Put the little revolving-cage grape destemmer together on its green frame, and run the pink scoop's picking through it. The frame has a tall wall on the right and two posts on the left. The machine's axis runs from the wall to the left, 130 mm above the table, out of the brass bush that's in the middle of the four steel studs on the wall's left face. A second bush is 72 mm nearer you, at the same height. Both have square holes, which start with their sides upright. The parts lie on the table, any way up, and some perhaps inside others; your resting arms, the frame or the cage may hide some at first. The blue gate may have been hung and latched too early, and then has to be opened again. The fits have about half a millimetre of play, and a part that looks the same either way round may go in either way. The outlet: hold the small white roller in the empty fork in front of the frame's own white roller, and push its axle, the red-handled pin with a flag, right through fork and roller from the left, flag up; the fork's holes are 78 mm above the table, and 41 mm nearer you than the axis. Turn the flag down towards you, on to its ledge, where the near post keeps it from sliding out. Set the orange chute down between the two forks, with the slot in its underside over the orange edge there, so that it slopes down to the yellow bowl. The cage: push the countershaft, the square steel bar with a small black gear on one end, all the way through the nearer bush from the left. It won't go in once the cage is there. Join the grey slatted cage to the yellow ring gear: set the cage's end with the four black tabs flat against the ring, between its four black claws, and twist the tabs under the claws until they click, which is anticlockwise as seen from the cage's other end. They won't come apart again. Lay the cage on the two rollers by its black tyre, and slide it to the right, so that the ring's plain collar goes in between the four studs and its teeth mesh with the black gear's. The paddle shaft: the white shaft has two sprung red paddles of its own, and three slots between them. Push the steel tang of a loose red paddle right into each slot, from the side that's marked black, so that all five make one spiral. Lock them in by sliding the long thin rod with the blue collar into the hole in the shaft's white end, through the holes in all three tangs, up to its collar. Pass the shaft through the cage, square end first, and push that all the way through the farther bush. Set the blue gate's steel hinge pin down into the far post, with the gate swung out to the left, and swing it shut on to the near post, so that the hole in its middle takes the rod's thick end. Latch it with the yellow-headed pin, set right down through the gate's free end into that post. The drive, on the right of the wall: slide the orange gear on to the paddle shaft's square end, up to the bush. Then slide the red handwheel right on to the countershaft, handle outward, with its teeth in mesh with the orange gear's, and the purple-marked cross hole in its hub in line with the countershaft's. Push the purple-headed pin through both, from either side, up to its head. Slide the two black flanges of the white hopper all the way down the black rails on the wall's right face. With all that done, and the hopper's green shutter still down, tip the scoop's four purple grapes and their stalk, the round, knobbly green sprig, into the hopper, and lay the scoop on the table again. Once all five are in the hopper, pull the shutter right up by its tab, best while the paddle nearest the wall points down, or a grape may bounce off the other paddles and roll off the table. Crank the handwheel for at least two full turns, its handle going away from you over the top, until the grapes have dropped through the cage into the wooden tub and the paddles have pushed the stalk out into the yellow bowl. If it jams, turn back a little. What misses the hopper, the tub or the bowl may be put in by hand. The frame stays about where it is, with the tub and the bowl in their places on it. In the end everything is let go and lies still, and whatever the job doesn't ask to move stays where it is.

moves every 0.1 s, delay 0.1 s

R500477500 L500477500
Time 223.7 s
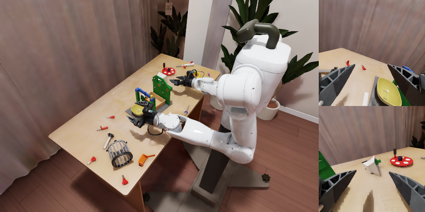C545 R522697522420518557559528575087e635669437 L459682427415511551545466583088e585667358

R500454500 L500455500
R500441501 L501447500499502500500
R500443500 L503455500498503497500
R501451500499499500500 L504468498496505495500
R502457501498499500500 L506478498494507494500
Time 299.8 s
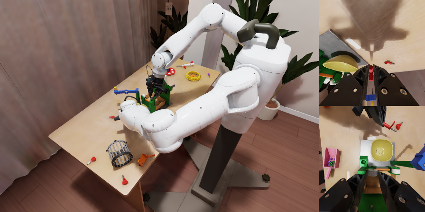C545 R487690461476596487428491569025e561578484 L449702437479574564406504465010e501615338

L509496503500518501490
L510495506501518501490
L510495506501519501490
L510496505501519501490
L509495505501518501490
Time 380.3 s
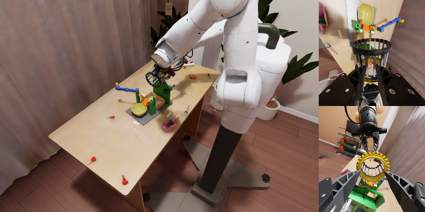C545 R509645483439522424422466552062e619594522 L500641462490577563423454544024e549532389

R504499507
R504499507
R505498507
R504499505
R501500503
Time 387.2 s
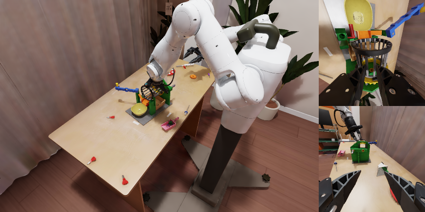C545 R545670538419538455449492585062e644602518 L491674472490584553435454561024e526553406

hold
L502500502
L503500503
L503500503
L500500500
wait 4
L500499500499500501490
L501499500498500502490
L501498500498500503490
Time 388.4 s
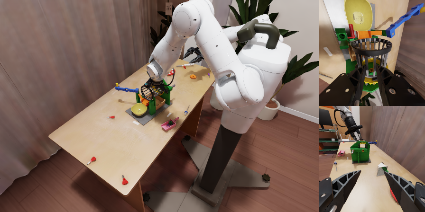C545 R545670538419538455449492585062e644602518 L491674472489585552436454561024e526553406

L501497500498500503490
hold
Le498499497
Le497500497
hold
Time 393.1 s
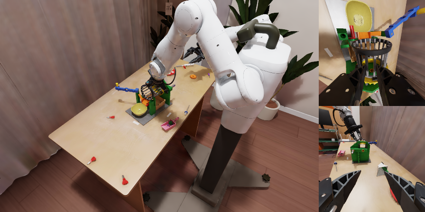C545 R545670538419538455449492585062e644602518 L491674472486586549436454562024e527552407

L504499504
L504499503
L504499503
L504499504
L504499504
L504499503
L504499504
L504499504
L504499504
L504499504
L504499504
L504499504
L504499504
L504499504
L504499504
L504499504
L504499504
L504499504
L504499504
L504499504
L504499504
L504499504
L504499504
L504499504
L504499504
L504499504
L502499501
L500499499
L498498497
L497499497
L497499498
L497500498
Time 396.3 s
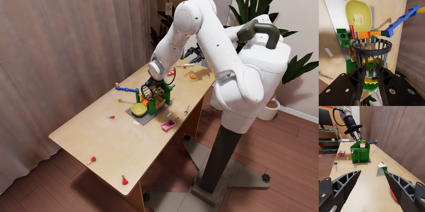C545 R545670538419538455449492585062e644602518 L491674472487585550437454562024e527552406

L498500498
L498500498
L497500499
L498500499
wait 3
L501500501501501499490
L502501503502501498490
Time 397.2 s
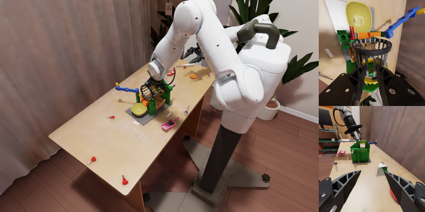C545 R545670538419538455449492585062e644602518 L491674472487585550437454562024e527552406

L502501503
L502501504
L502500503
L502500502
L502500502
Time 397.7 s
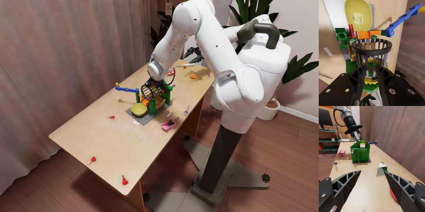C545 R545670538419538455449492585062e644602518 L491674472488585552436454562024e526552406

L502500502
L502500502
L502500502
L502500501
L502500501
L502501501501500499490
L501501501502500498490
L501501501502500498490
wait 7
R500500500500500499513 L501500501501501499514
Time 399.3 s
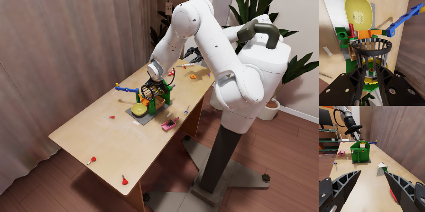C545 R545670538419538455449492585062e644602518 L491674472489584553435454561024e525552405

R500500500500500499513 L501501501501501499506
R506507512505504496507 L502491494
R513515525511509492500 L501481485
R510509517507506494500 L499484488
R508508514506505495500 L495486482499500502500
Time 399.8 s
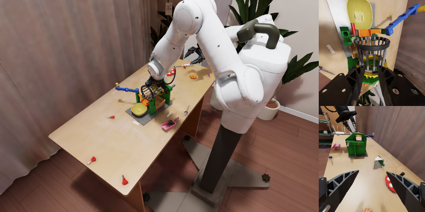C545 R548674544419548465454488588074e647602517 L493670471491584554436454561029e526549402

R510513520510507492500 L493483473
R510511517508506494500 L492484476
R508508514506505496500 L486493475499499503500
R510511517507506494500 L482500470498500504500
R510511518508506493500 L479502465498500503500
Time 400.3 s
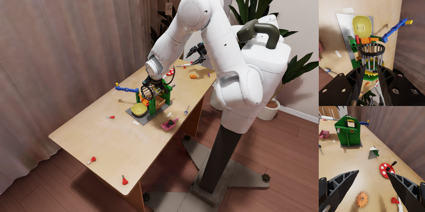C545 R552679553422560481462479590074e651602515 L489664460488584553438452562029e529544397

R506506511505504496500 L485501476
R506506511505504496500 L484502476499500502500
R509510517508506494500 L482502471499501504500
R509511518508506494500 L478503465498499504500
R506507511505504496500 L486502476
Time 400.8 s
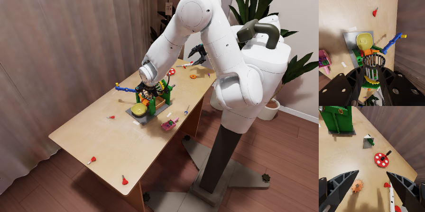C545 R557685562428570498469470590074e653602514 L479665446483584551443449564029e527543392

R507508511505504495500 L485502476499500502500
R509510516507506494500 L482502471499501503500
R510511518508506494500 L478503465498499504500
R507508510505504496500 L486502476
R507509510505504495500 L487503476499500502500e492502488
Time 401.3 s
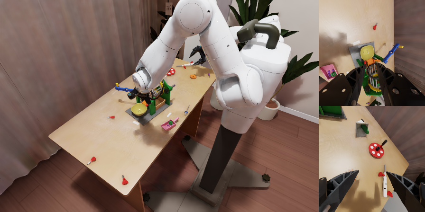C545 R561688569434574512474463589074e654602514 L471665435479584550446447565029e524544389

R510511515507505494500 L483503471499501503500e489503485
R510512517508506493500 L478503465499499503500
R506509510505504495500 L485502476
R505509509505503495500 L486503476499500502500
R509511516508505494500 L482502471499501503500
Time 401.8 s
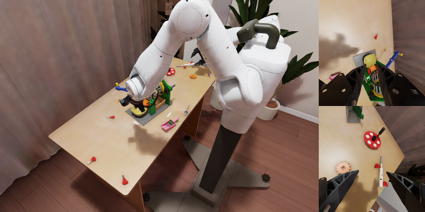C545 R565693577443578526478455587074e653602514 L464666423476583550449445567029e520545384

R510512517508506493500 L478503465498500504500
R507509510505504495500 L485502476498499503500
R507510513506504495500 L495502489
R511513518508506493500 L499501496
R510513516508506493500 L500501496
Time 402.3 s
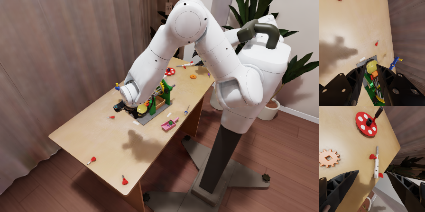C545 R569697585454578542482446582074e649602516 L458666414473583549452444568029e518546381

R505508508504503496500e496506502 L500501496
R505506506503502496500e497506501 L500501496
R507506510504503496500 L500501497
R505507509504503496500 L500501498
R504506507503503497500 L500501498
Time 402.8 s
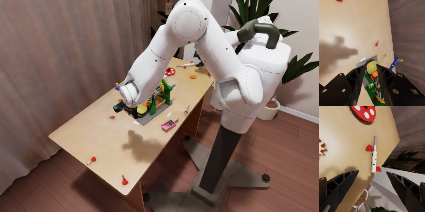C545 R572701591463577551483440578074e646604517 L458666413473583549452445568029e518546380

R503505505503502498500
R504504505503502498500
R504505505502502497500
R504505506502502497500
R502503504
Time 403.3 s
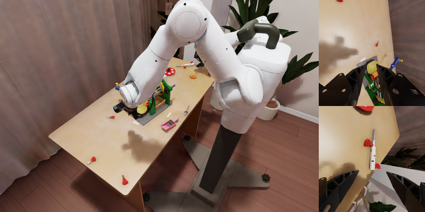C545 R574703594468576557484436575074e643605518 L457667413473583548452445568029e518546380

R501502501
hold
hold
hold
R499504503501500500460
R498507506502500501460
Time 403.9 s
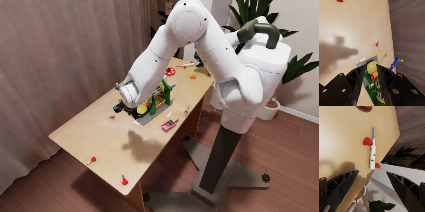C545 R574704595469576558483436575068e642605518 L458667413473583548452445568029e518546380

R497510506502499501469
R497510505501499501488
R496511506
R496510508501500500500
R497507506
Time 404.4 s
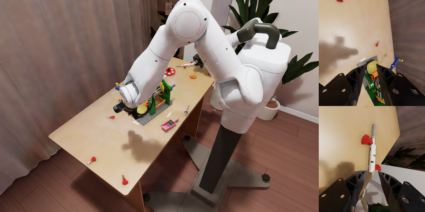C545 R572709599467573559484434573031e636608520 L458667413473583548452445568029e518546380

R497506504
R497506504
R496506504
R497505504
R497505504
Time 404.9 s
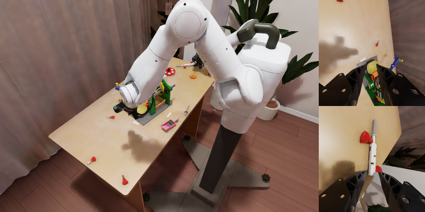C545 R572712600467573560484433573031e632610520 L458667413473583548452445568029e518546380

R497505503
R497502501
R498500500
hold
hold
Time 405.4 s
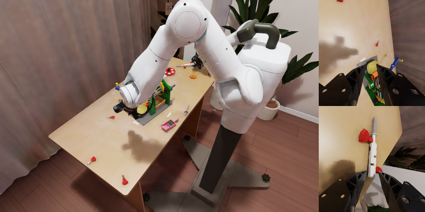C545 R571713602467573560484433573031e630611520 L458667413473583548452445568029e518546380

hold
hold
hold
R499500500500500501470
R499500500500500501470
R500500500500500500483
R500500500500500500483
R500500500500500500483
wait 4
R500486499501499499490
R499472498501498498490
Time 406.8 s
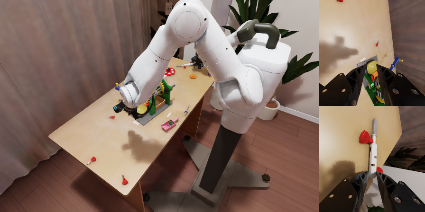C545 R571712601467573559484433573018e631611520 L458667413473583548452445568029e518546380

R495467492503493495490
R492468485505488491490
R490471481504487489490
R490470482505487489490
R490469482505486490490
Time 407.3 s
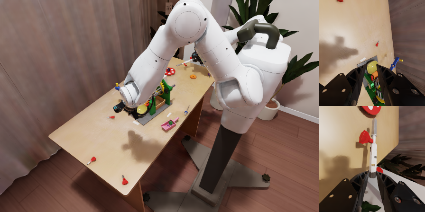C545 R568697595468574559461433563018e639603519 L458667413473583548452445568029e518546380

R491470481505487490490
R491470482505487489490
R489471481505486489490
R489470482505487490490
R490470481505487489490
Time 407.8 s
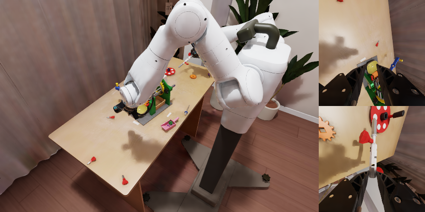C545 R563683585470576558433440544018e646599517 L458667413473583548452445568029e518546380

R489470481505486489490
R489470481505486490490
R490470481505486490490e507502497
R490470481505486489490
R490471482506486489490
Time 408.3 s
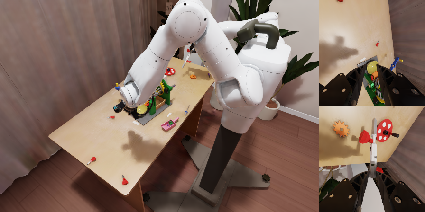C545 R558666575472577557412456516018e649598516 L458667413473583548452445568029e518546380

R490471482506486489490
R489469481505487489490
R488469481505486489490
R487471481506485490490
R489474482506486490490
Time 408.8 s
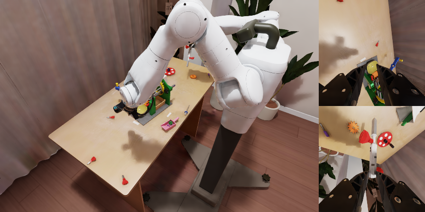C545 R554652565474577558404476489018e648596516 L458667413473583548452445568029e518546380

R489481481506486489490
R489486481506486489490
R490495481505486488490
R490501481505486488490
R490510480506486488490e488500504
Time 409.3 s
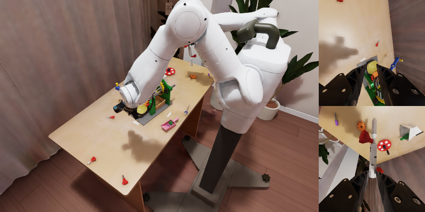C545 R549647556476577559406497466018e644593517 L458667413473583548452445568029e518546380

R490517480506486488490e487501504
R491524479504486488490
R491527479504486487490
R491530479505485487490
R491530479505485488490
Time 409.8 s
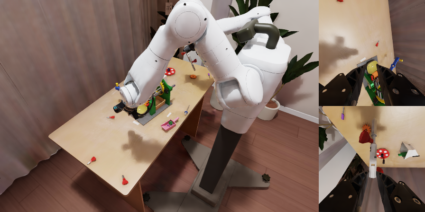C545 R544657547477576561419520444018e636592520 L458667413473583548452445568029e518546380

R492531479505486487490
R492530479505486487490
R492530479505486487490
R492530480505486487490
R492530480505486487490
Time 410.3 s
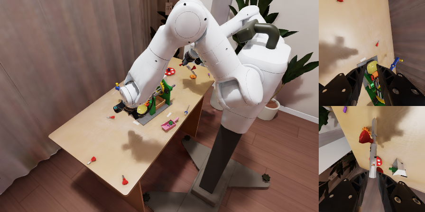C545 R539671536478575563443542430018e623592521 L458667413473583548452445568029e518546380

R492529480505486487490
R492529480505486487490
R492529481505486488490
R492530481505486488490e461501492
R492530480505486487490e459501490
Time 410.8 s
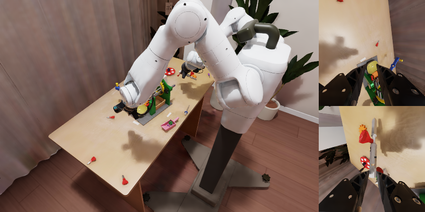C545 R534686526478574564473558423018e606594520 L458667413473583548452445568029e518546380

R492526483506487488490
R494522485505489490490
R496518488503491492490
R498510493502495496490
R499509495502496497490e485498493
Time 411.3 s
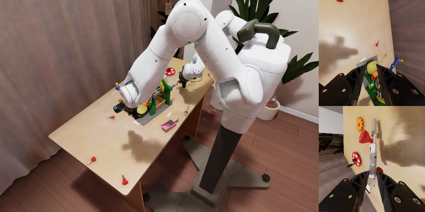C545 R531697518478572565499567426018e591596515 L458667413473583548452445568029e518546380

R498510495502496496490e483497492
R497508495502496496490
R498507496501496497490
R499507495501497497490
R499506496501497497490
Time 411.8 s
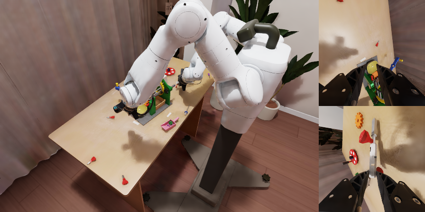C545 R530701516477572566507569428018e585597512 L458667413473583548452445568029e518546380

R499507496501497497490e488498493
R499507497501497497490e487497492
R499503499
R500500500
hold
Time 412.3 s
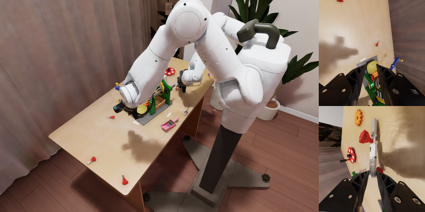C545 R529703514477572566513569429018e581597510 L458667413473583548452445568029e518546380

hold
R500503500
R499506500
R500507499
R500506499
R500505500
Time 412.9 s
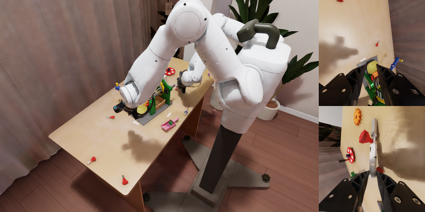C545 R529705514478572566513569429018e580598509 L458667413473583548452445568029e518546380

R500505500
R501506500e495499497
R501504500e496497497
R500500500
R500500500
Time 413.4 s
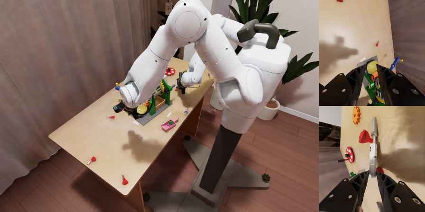C545 R528706514477572566513569429018e578598508 L458667413473583548452445568029e518546380

hold
hold
hold
R500500500501500500514
R500500500501500500510
R501501500500500500507
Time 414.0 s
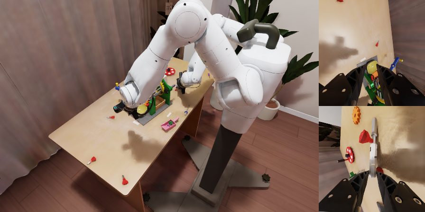C545 R528706514477571566513570429023e578598508 L458667413473583548452445568029e518546380

hold
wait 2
R502493494
R504487488
R505479480
R506473476
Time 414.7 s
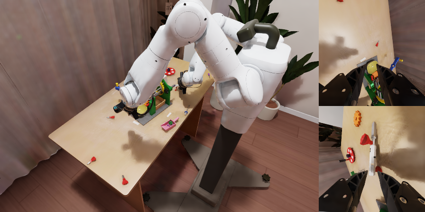C545 R531702510478571567513570430027e578596508 L458667413473583548452445568029e518546380

R502482484e495484494
R499494494e495490495
hold
hold
hold
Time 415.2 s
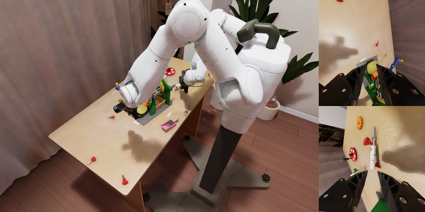C545 R531697506477571566513570429027e580590508 L458667413473583548452445568029e518546380

hold
R507502506493497501540
R515504513486493502540
R522502521485494502534
R522502520485494502516
R521502519485494503506
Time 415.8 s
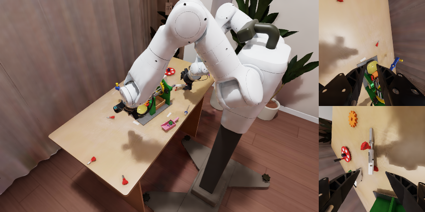C545 R536699510469582548519555419071e594586515 L458667413473583548452445568029e518546380

R522502520485495503500
R521502520485495503500
R520502522485494502500
R520502522485494502500
R519502523485495503500
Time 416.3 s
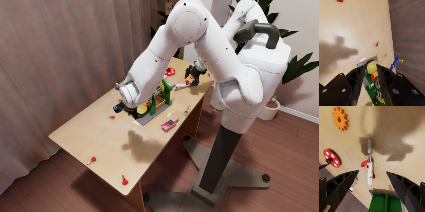C545 R547701518461591513531527409074e621581519 L458667413473583548452445568029e518546380

R518503521487495503500
R516503519490496502500
R513502515491497501500
R507501510495499501500
R506501509497499501500
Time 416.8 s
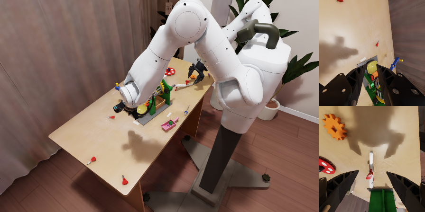C545 R554702524457590493537510408074e629581519 L458667413473583548452445568029e518546380

R506502505495498500500
R507503508496498500500
R506502507496498501500
R506502506496498501500
R506502506496498500500
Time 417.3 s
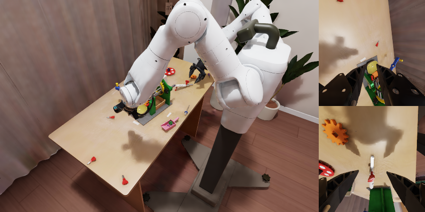C545 R557703527457588483541503409074e630583519 L458667413473583548452445568029e518546380

R505501505497499500500
R502501504
hold
hold
hold
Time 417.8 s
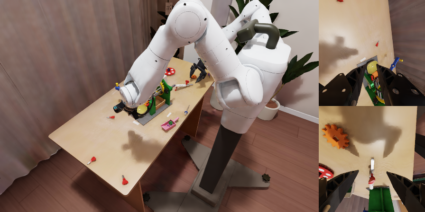C545 R558703528457588480542500409074e629584520 L458667413473583548452445568029e518546380

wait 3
R498503500500500500460
R497506499500500500460
R496508498500499500461
R496508498500499500480
R496508499500500500492
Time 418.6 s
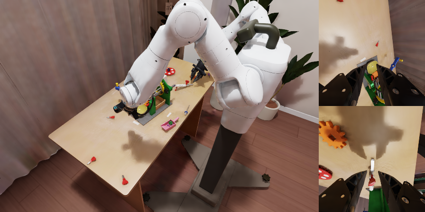C545 R557706528457588479542500409024e627586520 L458667413473583548452445568029e518546380

R496508498
R495510498
R494510498
R496508498
R497507498
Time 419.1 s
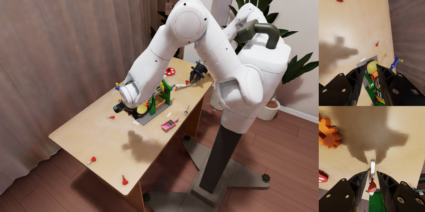C545 R555710527456588479542500409023e623589521 L458667413473583548452445568029e518546380

R497507498
R496507499
R496506499
R496506499
R497505499
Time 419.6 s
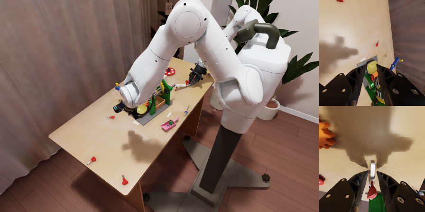C545 R553713526456588479542500409023e621590521 L458667413473583548452445568029e518546380

R499502499
hold
hold
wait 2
R500500500501499500477
R500501500501499500477
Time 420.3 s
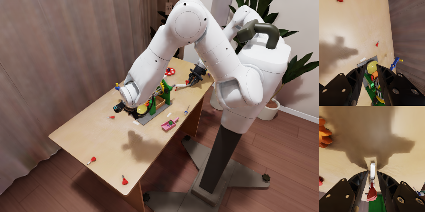C545 R553714526456588480542500409016e620591521 L458667413473583548452445568029e518546380

R500501500500500500490
R500500500500500500491
R500500500500500500491
R500500500500500500491
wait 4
R500489500 L492510508495504502540
R500478500 L484519516490507505540
R499480501 L487516516493506504532
